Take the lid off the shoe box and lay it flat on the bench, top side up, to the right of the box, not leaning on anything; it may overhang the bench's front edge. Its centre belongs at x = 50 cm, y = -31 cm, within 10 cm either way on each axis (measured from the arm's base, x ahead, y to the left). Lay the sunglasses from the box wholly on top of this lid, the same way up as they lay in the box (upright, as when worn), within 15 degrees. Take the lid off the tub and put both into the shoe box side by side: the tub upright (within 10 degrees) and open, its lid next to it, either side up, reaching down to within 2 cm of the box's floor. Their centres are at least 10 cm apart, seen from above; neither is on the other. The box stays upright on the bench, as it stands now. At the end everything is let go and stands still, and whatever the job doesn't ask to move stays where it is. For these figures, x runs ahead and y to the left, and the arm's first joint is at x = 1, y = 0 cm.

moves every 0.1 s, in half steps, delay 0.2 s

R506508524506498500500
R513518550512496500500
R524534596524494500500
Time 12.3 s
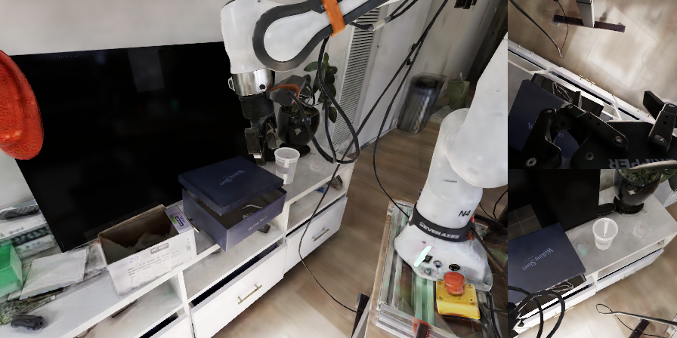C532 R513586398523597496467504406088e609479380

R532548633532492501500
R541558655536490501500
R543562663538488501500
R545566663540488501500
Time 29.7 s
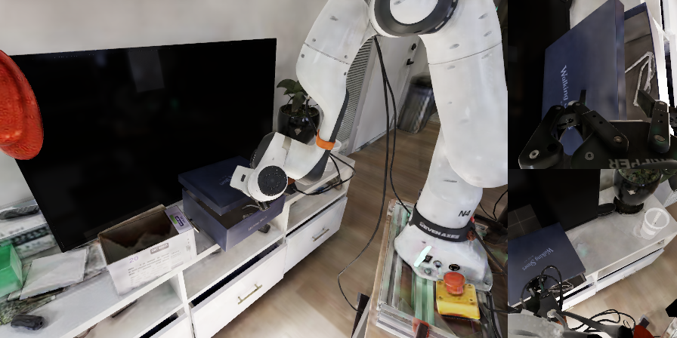C532 R504645443489565575543571445074e570499397

R478526526
R484518520
R488512516
R492506512
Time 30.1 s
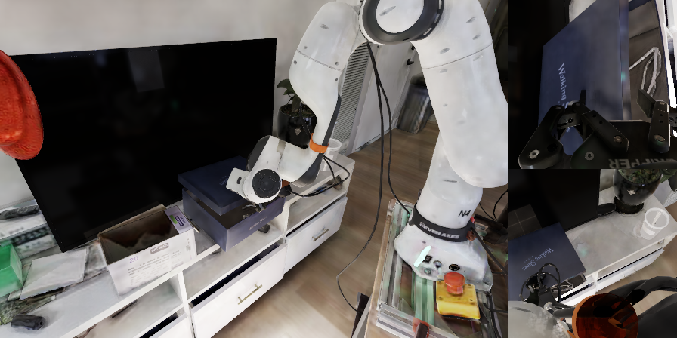C532 R501648445489565575543571445074e567503399

R494502512
R496500510
R498500510
R500502508
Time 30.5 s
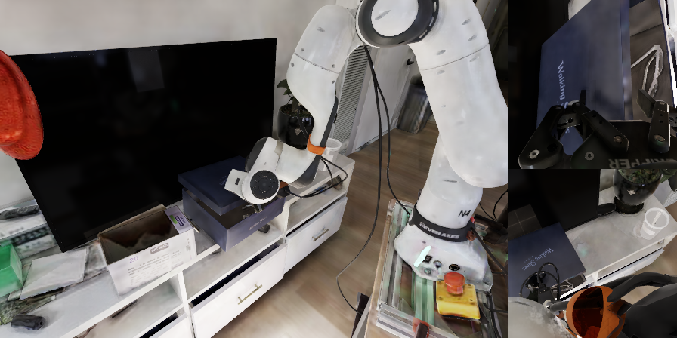C532 R500649446489565575543571445074e566504399

R500502506
R500502504
hold
hold
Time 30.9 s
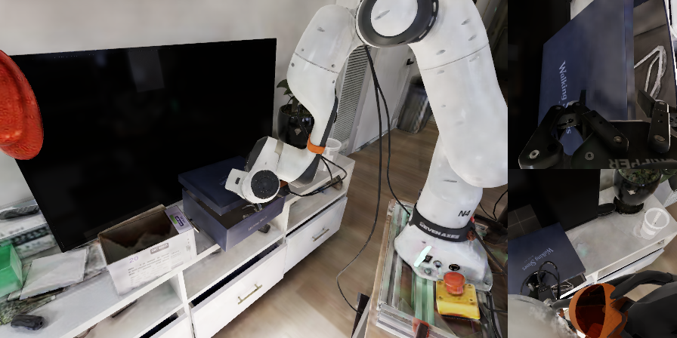C532 R500649447488564576544572446074e566504400

R500504498
hold
hold
hold
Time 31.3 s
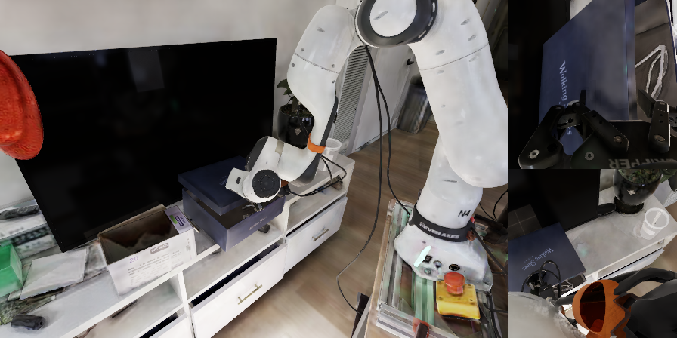C532 R500649447487565575543572446074e566504400

hold
R502484498506500504500
R502468500512500510500
R504456498520502518490
R508444494530504525490
R508440488535504527486
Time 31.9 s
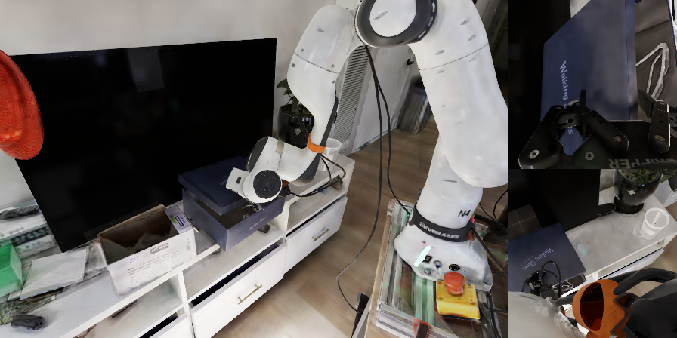C532 R499649447486563576541574446072e566504400

R508438486537502529493
R508444486535502527489
R508448488533502527494
R508454488532502525489
